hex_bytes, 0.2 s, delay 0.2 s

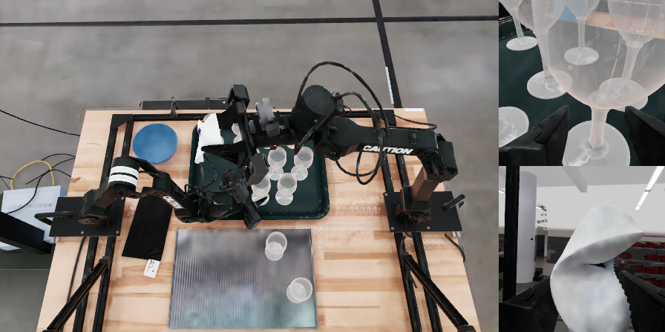R -83 510 291, -94 -26 -23, -23 -5 97, 39. L 21 1003 371, 83 34 45, 48 0 -88, 40. Camera 1047, -1 91 42, 100 1 0

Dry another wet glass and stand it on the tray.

8008008008008008008F68258046FF8008008007E6
